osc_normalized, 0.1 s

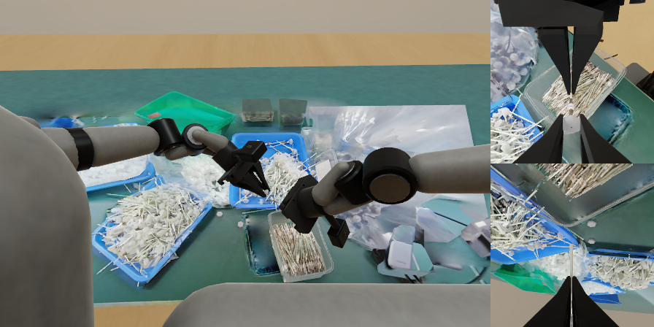R 374 -26 160, 42 40 -81, -81 58 -13, 1. L 402 20 185, -41 -71 -58, -81 57 -14, 14. Base. Camera 64 61 621, 70 0 -72, 0 -100 0

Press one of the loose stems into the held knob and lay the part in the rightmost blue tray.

[-0.003, -0.004, -0.003, 0.000, 0.000, 0.000, 1.00, -0.010, -0.016, -0.012, -0.001, 0.007, -0.007, 0.81, 0.000, 0.000, 0.000]
